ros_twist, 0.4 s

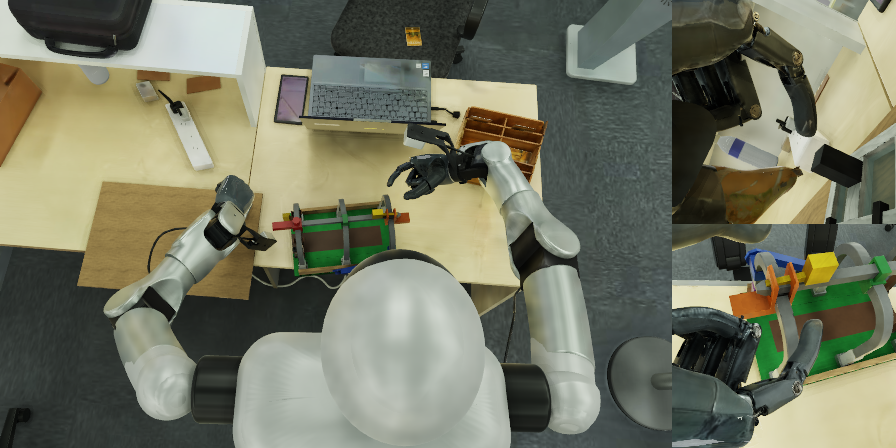R 444 -84 233, -68 71 -21, 67 47 -58, 56, tips 24 99 131, 18 161 138, 2 107 74, -19 110 78, -39 109 74. L 460 326 66, 21 57 -79, -94 35 0, 25, tips 55 -113 114, 57 -145 129, 28 -105 67, 7 -114 72, -12 -119 68. Camera -21 46 1323, 33 1 -94, 3 -100 0

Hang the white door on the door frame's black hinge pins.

right_twist: {linear: {x: 0.000, y: 0.000, z: 0.000}, angular: {x: 0.00, y: 0.00, z: 0.00}}
right_gripper: {position: 0.060}
right_thumb: {thumb_x: 0.000, thumb_y: 0.000, thumb_z: 0.000}
right_index: {index_x: 0.000, index_y: 0.000, index_z: 0.000}
right_middle: {middle_x: 0.000, middle_y: 0.000, middle_z: 0.000}
right_ring: {ring_x: 0.000, ring_y: 0.000, ring_z: 0.000}
right_little: {little_x: 0.000, little_y: 0.000, little_z: 0.000}
left_twist: {linear: {x: 0.026, y: 0.014, z: -0.019}, angular: {x: 0.01, y: 0.00, z: 0.01}}
left_gripper: {position: 0.031}
left_thumb: {thumb_x: 0.000, thumb_y: 0.000, thumb_z: 0.000}
left_index: {index_x: 0.000, index_y: 0.000, index_z: 0.000}
left_middle: {middle_x: 0.000, middle_y: 0.000, middle_z: 0.000}
left_ring: {ring_x: 0.000, ring_y: 0.000, ring_z: 0.000}
left_little: {little_x: 0.000, little_y: 0.000, little_z: 0.000}
